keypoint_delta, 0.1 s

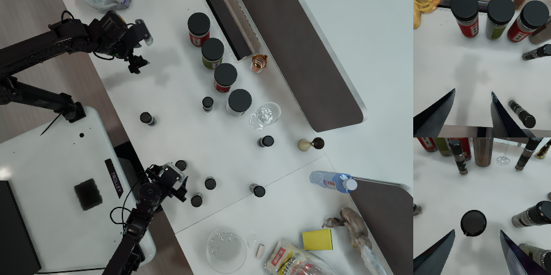R -109 848 -49, 47 67 57, 78 -1 -63, 65. L -220 753 351, 44 87 22, 45 0 -89, 60. Camera 948, 0 100 9, 100 0 0

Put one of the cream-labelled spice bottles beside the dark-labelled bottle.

R511508513494496506503497503 L500500500502500495498500504
